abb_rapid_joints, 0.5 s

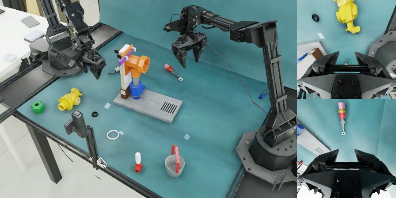R joints -26 31 -19 0 85 -5, 211 -54 109, -5 -13 -99, 94 -35 -1, 63. L joints -15 -18 50 4 58 76, -46 260 80, 5 0 -100, 7 100 1, 61. Camera -682 -439 796, 61 40 -69, 55 -84 0
T_ROB_R: MoveAbsJ [-26.3,30.7,-18.7,0.3,85.1,-5.3], vmax, fine, tool0;
T_ROB_R: g_MoveTo 63.0;
T_ROB_L: MoveAbsJ [-15.3,-17.7,50.3,4.0,58.4,76.3], vmax, fine, tool0;
T_ROB_L: g_MoveTo 61.1;

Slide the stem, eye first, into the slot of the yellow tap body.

T_ROB_R: g_MoveTo 64.2;
T_ROB_L: MoveAbsJ [-27.1,-14.8,45.8,4.4,60.6,58.6], vmax, fine, tool0;
T_ROB_L: g_MoveTo 68.2;
